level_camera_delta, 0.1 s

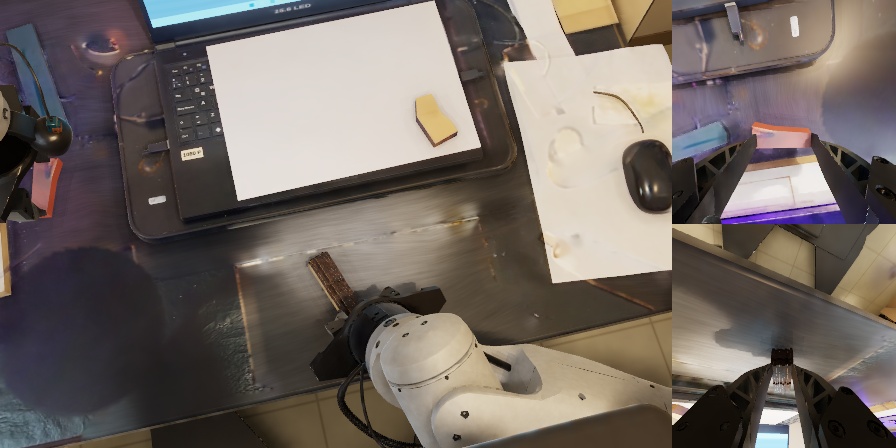R 18 790 160, -26 87 42, -85 0 -52, 23. L -341 768 303, 0 100 0, 6 0 -100, 67. Camera 817, 0 95 32, 100 0 0

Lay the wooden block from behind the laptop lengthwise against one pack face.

R499505501500499500487 L499499502500500500491
